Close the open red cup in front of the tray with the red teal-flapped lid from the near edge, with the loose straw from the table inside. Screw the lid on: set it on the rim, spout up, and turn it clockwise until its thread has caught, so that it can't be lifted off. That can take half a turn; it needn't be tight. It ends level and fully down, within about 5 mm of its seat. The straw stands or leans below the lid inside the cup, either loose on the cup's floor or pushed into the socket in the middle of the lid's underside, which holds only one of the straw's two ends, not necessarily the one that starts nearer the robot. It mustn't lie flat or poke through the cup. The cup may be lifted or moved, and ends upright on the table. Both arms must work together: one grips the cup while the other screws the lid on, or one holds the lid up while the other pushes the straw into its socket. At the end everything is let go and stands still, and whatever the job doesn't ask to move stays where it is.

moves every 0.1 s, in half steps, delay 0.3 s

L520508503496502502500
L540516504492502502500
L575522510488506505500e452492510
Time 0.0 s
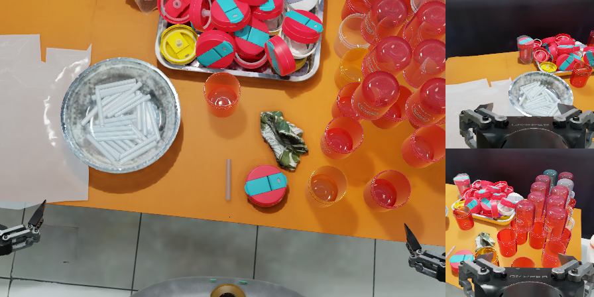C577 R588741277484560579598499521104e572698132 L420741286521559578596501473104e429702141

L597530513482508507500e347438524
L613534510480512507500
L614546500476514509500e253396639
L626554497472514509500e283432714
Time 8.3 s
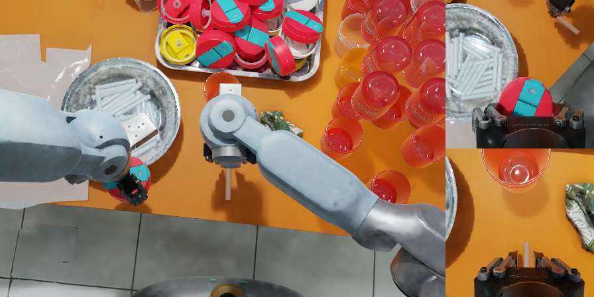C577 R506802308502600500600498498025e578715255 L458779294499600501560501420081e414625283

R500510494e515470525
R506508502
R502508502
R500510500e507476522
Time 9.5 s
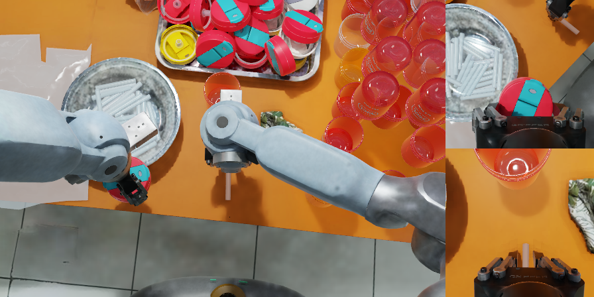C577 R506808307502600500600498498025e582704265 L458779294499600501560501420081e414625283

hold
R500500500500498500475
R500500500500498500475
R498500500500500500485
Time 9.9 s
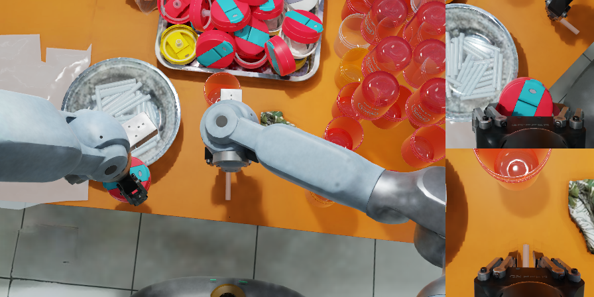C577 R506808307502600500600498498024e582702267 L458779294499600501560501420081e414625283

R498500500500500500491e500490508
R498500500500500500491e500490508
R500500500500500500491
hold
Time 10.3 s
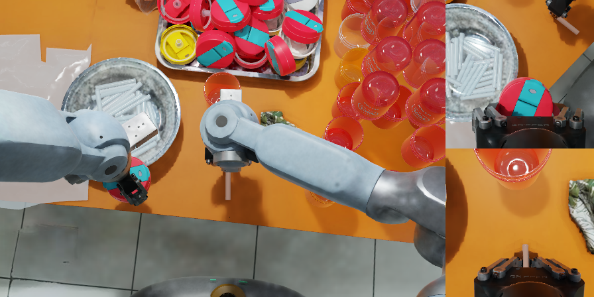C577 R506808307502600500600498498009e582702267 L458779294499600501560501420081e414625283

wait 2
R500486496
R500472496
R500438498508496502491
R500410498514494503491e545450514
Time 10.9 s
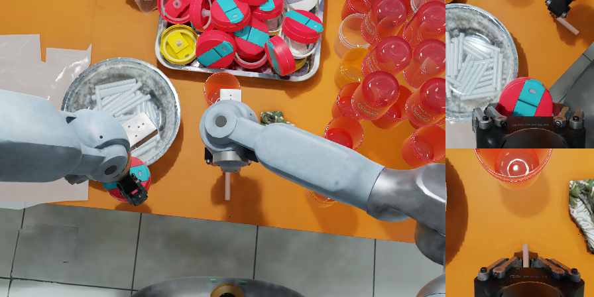C577 R506808307502600499600498498009e582700268 L458779294499600501560501420081e414625283

R494390496524490507491e559442511
R494384494534486506491
R492386500540482508491
R487386513545478510491
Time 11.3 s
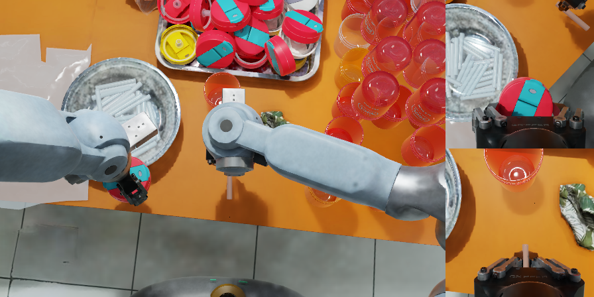C577 R507795307501600507600499499009e589695268 L458779294499600501560501420081e414625283

R485414551549478509491
R478444581553478511491
R485472597549480509491
R489486601544482508491
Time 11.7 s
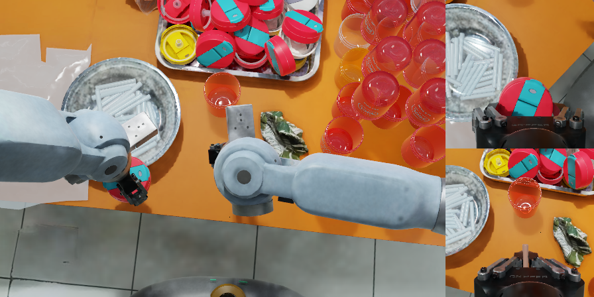C577 R506772312494593537599502512009e600687267 L458779294499600501560501420081e414625283

R494490606544486506491
R497494604544486506491e505526482
R498500576532488504491e503528482
R506508548518496503491
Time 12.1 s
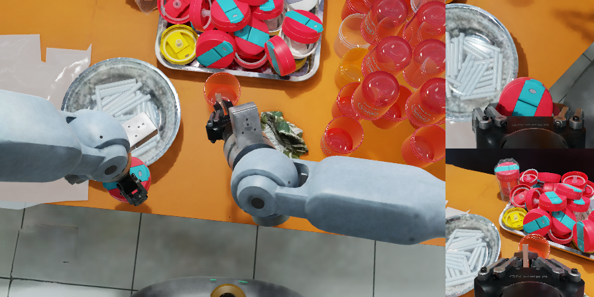C577 R501764334479572566596503528009e604686265 L458779294499600501560501420081e414625283

R503500526508498502491
R502504506
hold
hold
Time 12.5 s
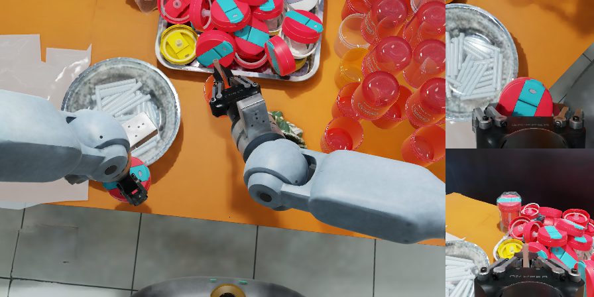C577 R500762348472556578594499534009e604689262 L458779294499600501560501420081e414625283

hold
R502512500
R502522500
R500548496 Le528482507
R498566494 Le536478508
R502580492 L496498500
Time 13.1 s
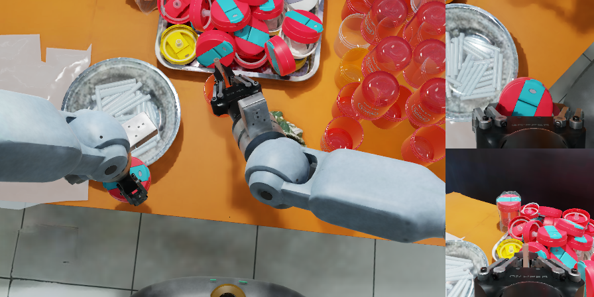C577 R500764349472556578594499535009e604689262 L458779294499600501560501420081e414625283

R504578496e481546479
R504564498e483542479
R506550498 Le534482508
R502528502 Le538480508
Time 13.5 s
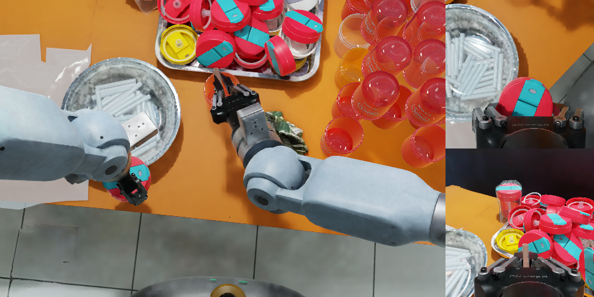C577 R500776348471555578594499535009e601694261 L458779294499600501560501420081e418622284

R500518500
R498508498502500500514
R498504498502500500510
R498502498500500500508
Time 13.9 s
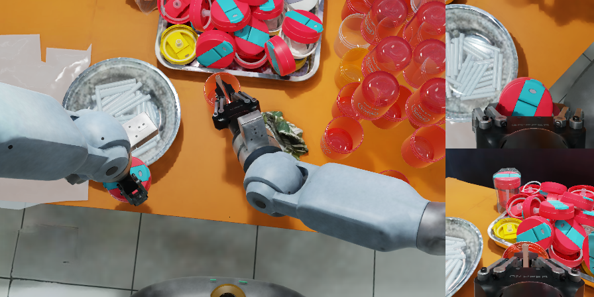C577 R501785348472556578594499535009e599700259 L458779294499600501560501420081e421621285

Le524490505
R498482498504500502521 L506498508500502500490e528490507
R498464498510500503521 L511496515500506500490
R498466494516500507540 L519494525500508500490
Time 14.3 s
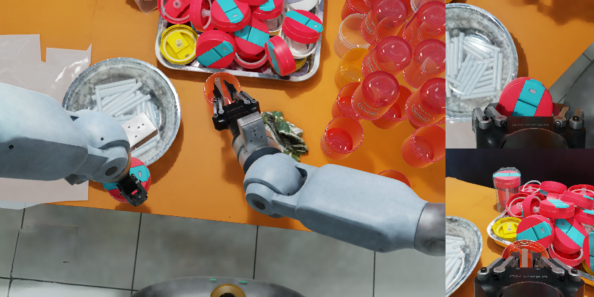C577 R501786348472555578594499535018e598700258 L458779294499600501560501420081e422620285

R499478490518500509540 L526492531500510500490
R505498482516500507540 L536490538502512500490
R507504484514500505540e504524470 L540488544502514500490
R507506486512500505527e503524472 L545488548502516498490
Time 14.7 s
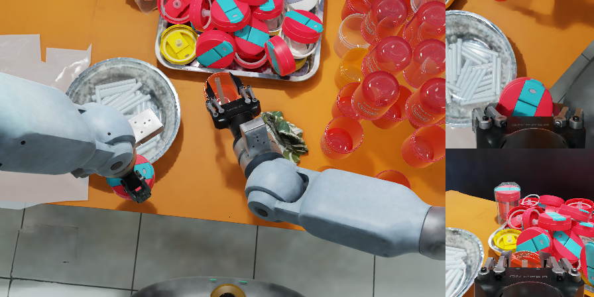C577 R500779348470547583594499534055e600700257 L461778296499600500556500417081e427619286

R507506488512500505514 L545488550502516500490
R506514494508500502500 L545488548502516500490
R504528496 L547488548502518498490
R498542500 L542488546502516500490
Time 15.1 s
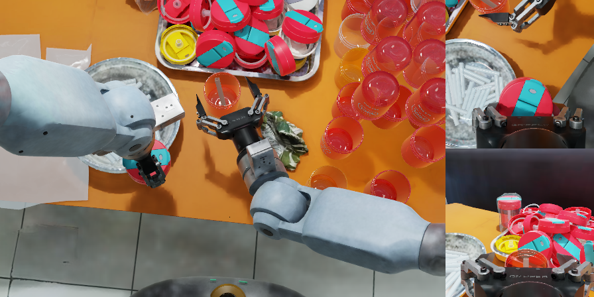C577 R501778345468536588594500535101e600704252 L468776303499600500547500412081e433618287

R498558502 L544488546502516500490
R502568502 L540492538500514500490e518510507
R504568504e469536478 L532494534500510500490e510512505
R502552502e477532479 L527494525500508498490
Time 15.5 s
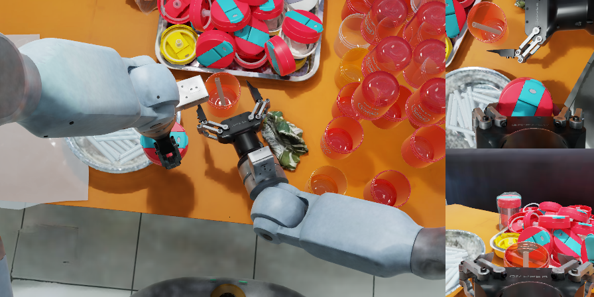C577 R501784345468533589594500535103e598708251 L477773312500600501536501407081e440618288

R506538502 L523494521502508500490
R502516502 L513498513
R502504500 L508500506
hold
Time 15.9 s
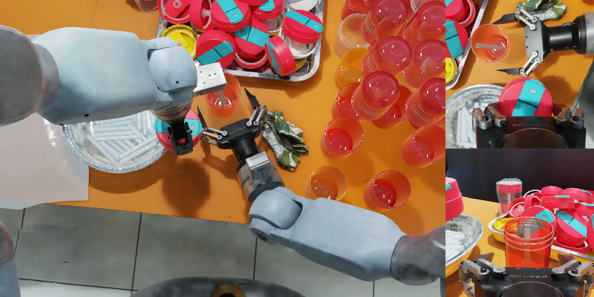C577 R501796345468534588594499535103e592713248 L482772317499600501528501404081e442620289

hold
hold
R500498504500500502481 L510502507
R500500506500500502481 L517502515
R502502506500500500460 L534504530
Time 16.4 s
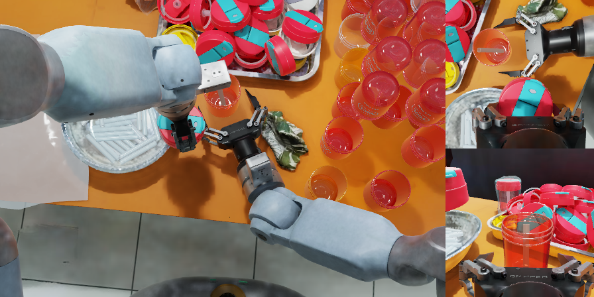C577 R501797346468534588594499534103e591714248 L484772318499600501527501404081e444620289

R500500502500500500470 L548506544
R498500500500500500481 L557506553e529538513
R498500500500500500487 L559506557e529544513
R498498494500500500487 L555512551
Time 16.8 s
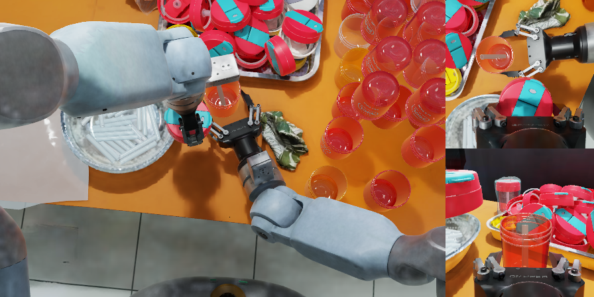C577 R501797346468533588594499535074e591714248 L488772322499600501527501404081e448622290

R499496488500500500487 L548516544
R499498476 L532522532
R500502468 L525524527
R499506474 L515518515
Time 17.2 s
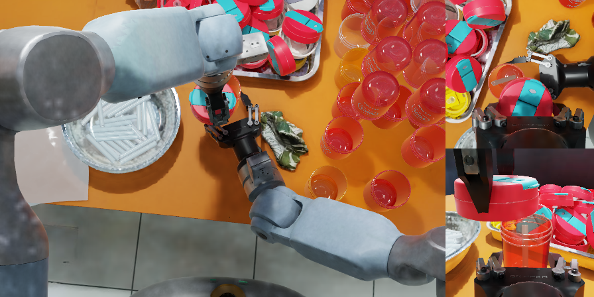C577 R501797346468533589594499534071e591714248 L499774331499600501527501404081e454630292

R497506486 L513512509
R500502494 L506504506
L504502502
hold
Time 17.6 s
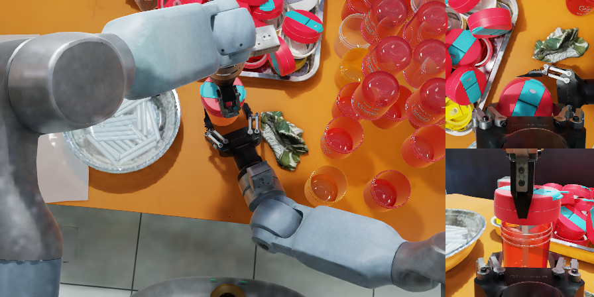C577 R501797341468534588594499535071e593714246 L503778336499600501527501404081e458636293

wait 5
L498502498
L494506496
L492510494
L492508494
L494510496
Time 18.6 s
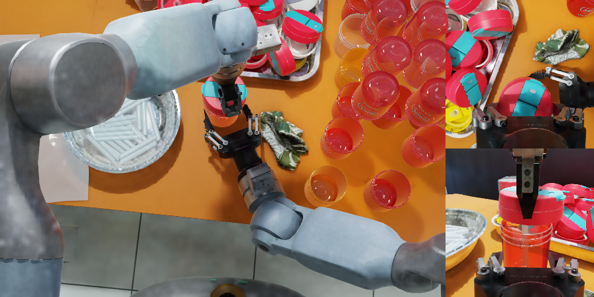C577 R501797341467533588594499535071e593714246 L503779336499600501527501404081e458638294

L496512500
L496512500
L498512502
L498512502
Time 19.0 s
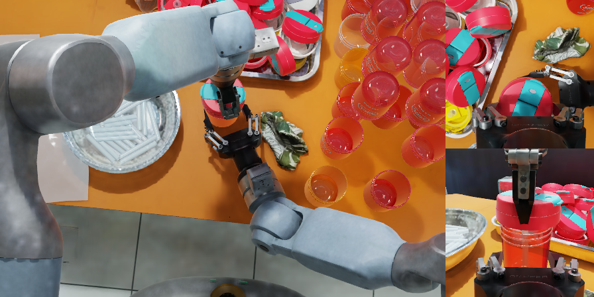C577 R501797341467533588594499535071e593714246 L503781335499600501527501404081e457638294

L498512500
L500512500
L500514500
L500512500e492514502
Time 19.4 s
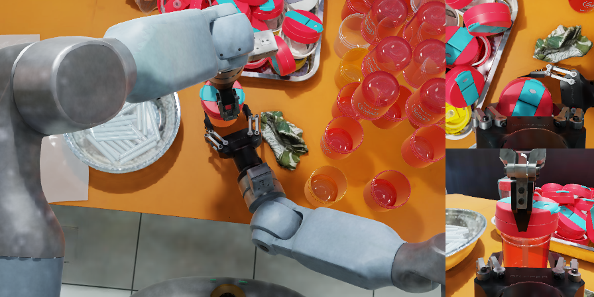C577 R501797341468533589594499535071e593714246 L502783335499600501527501404081e457640294

L498512502e492514502
L500500500
hold
hold
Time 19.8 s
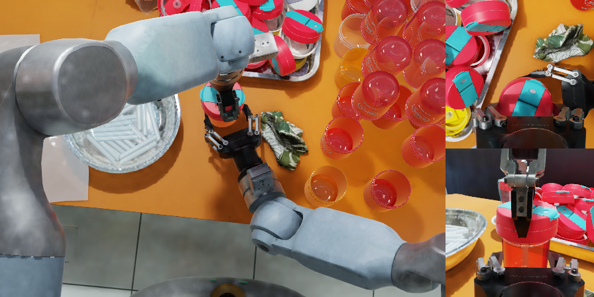C577 R501797341468533589594499535071e593714246 L502785335499600501527501404081e457642294

hold
L500500500500528500490
L500500500500556500490
L500502500500564500490
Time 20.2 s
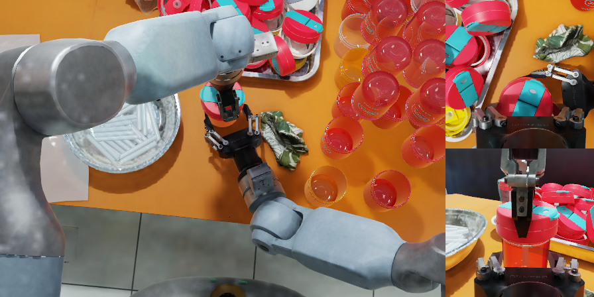C577 R501797341468533589594499535071e593714246 L502785335499600501527501404081e457642294

L500502498498564500490
L500502498498564500490
L500502500500564500490
L500504498500564500490e484514503
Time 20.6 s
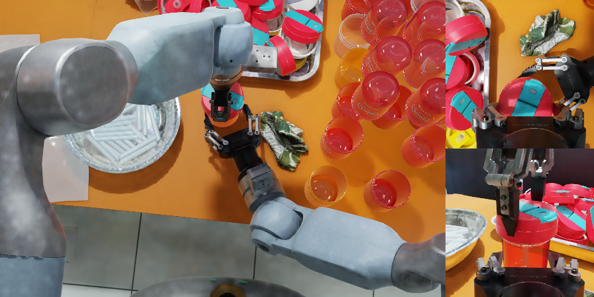C577 R501797341468533589594499535071e593714246 L502785335500600501488501401081e458642294

L500506498500562500490e482518503
L502508498498562500490
L500508498498564500490
L500508500500564500490e482522503
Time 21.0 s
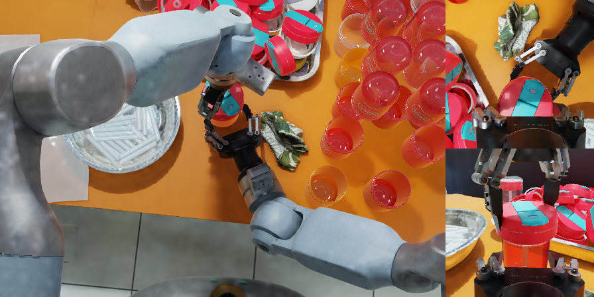C577 R501797341468533589594499535071e593714246 L502785335500600501442501418081e457643294

L500508500500564500490e470530504
L502510498498560500490
L500510498500562500490
L500506498500564500490e480520501
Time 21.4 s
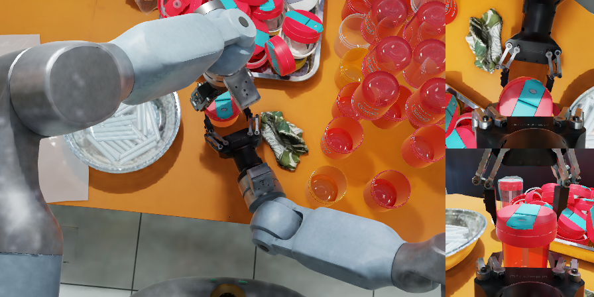C577 R501797341468533589594499535071e593714246 L502786336500600501411500455081e455645295

L500502498500564500490e466526502
L500502496498560498490
L500502496498562500490
L498500498498564500490e486512501
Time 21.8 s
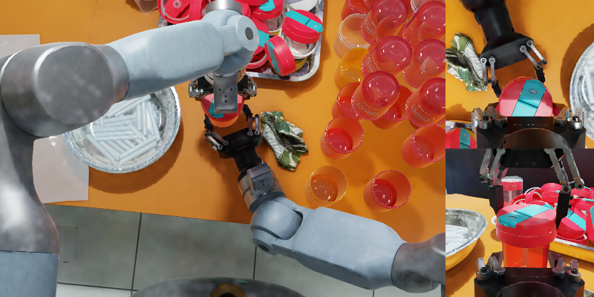C577 R501797341468533589594499535071e593714246 L502787336500600501400500502081e453648295

L498504498500564500490e484518501
L502506498500562500490
L500508498500562500490
L498506498500564502490
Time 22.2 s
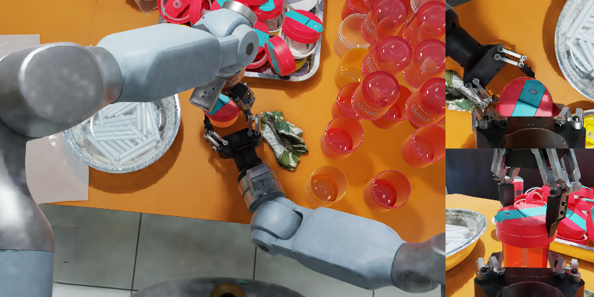C577 R501797341467533588594499535071e593714246 L502787336500600500413500549081e450650295

R504502502 L502512500500596500490e542478498
L500500500500500500490
L500500500500500500490
L502500500500518500490
